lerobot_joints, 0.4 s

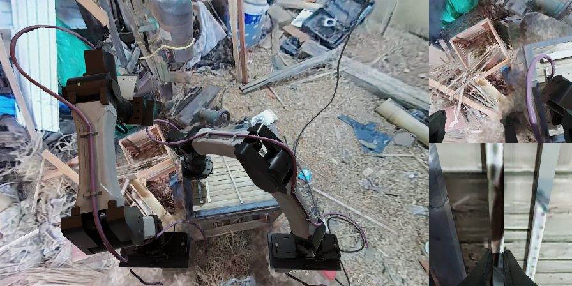R joints 55 127 90 -53 -1 45, 232 109 21, -2 1 -100, 17 -99 -2, 7. L joints 12 75 91 -79 6 11, 279 271 315, 46 -1 -89, -1 -100 0, 90. Camera -152 38 869, 53 1 -85, 1 -100 -1
{"right_j1.pos": 55.1, "right_j2.pos": 126.9, "right_j3.pos": 89.9, "right_j4.pos": -53.1, "right_j5.pos": -1.3, "right_j6.pos": 45.2, "right_grip.pos": 8, "left_j1.pos": 12.2, "left_j2.pos": 75.0, "left_j3.pos": 90.8, "left_j4.pos": -78.7, "left_j5.pos": 6.0, "left_j6.pos": 10.9, "left_grip.pos": 100}

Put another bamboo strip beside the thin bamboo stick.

{"right_j1.pos": 55.7, "right_j2.pos": 126.8, "right_j3.pos": 89.2, "right_j4.pos": -52.0, "right_j5.pos": -0.1, "right_j6.pos": 45.8, "right_grip.pos": 0, "left_j1.pos": 12.2, "left_j2.pos": 75.0, "left_j3.pos": 90.8, "left_j4.pos": -78.7, "left_j5.pos": 6.0, "left_j6.pos": 10.9, "left_grip.pos": 100}
